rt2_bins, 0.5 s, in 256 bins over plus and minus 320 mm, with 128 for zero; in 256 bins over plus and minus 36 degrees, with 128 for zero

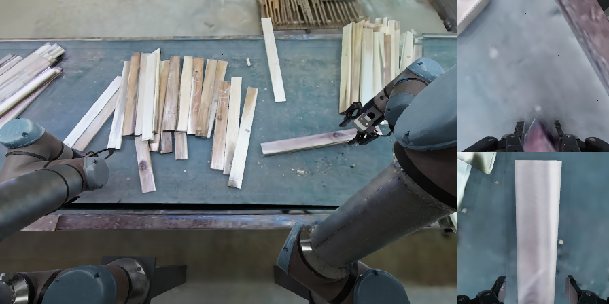R 497 -429 37, -4 22 -97, -98 -18 0, 72. L 324 476 21, 0 0 -100, -87 49 0, 38. Camera 71 -3 767, 43 1 -90, 1 -100 -1

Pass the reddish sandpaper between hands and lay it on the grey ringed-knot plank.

0 128 128 136 128 128 128 45 128 128 137 128 128 128 254
